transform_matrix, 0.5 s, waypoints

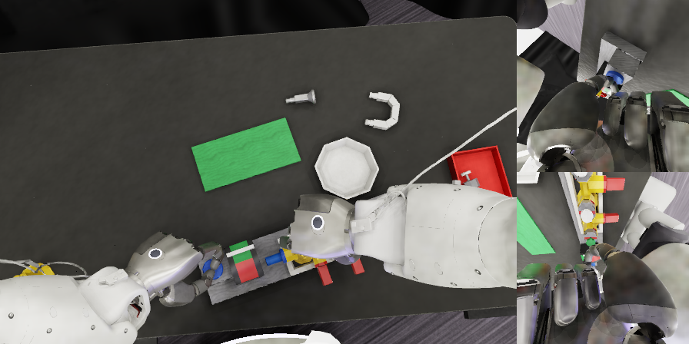R 315 -80 152, 0 0 -100, -53 -85 0, 0, tips -42 -95 190, -41 -99 190, -28 -76 99, -8 -78 92, 10 -84 81. L 295 75 78, -14 -48 -87, 96 -28 0, 0, tips -36 96 191, -36 101 191, -19 77 101, 2 79 94, 19 86 84. Camera 241 7 956, 25 -2 -97, -10 -100 0
right matrix: 0.849 -0.529 -0.002 0.315 -0.529 -0.849 -0.002 -0.080 -0.001 0.003 -1.000 0.152; gripper: 0.000; thumb: -0.042 -0.095 0.190; index: -0.041 -0.099 0.190; middle: -0.028 -0.076 0.099; ring: -0.008 -0.078 0.092; little: 0.010 -0.084 0.081
left matrix: 0.247 0.959 -0.139 0.295 0.830 -0.284 -0.480 0.075 -0.500 0.003 -0.866 0.078; gripper: 0.000; thumb: -0.036 0.096 0.191; index: -0.036 0.101 0.191; middle: -0.019 0.077 0.101; ring: 0.002 0.079 0.094; little: 0.019 0.086 0.084

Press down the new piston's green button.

right matrix: 0.848 -0.531 -0.004 0.317 -0.531 -0.848 -0.001 -0.083 -0.003 0.003 -1.000 0.137; index: -0.041 -0.098 0.190
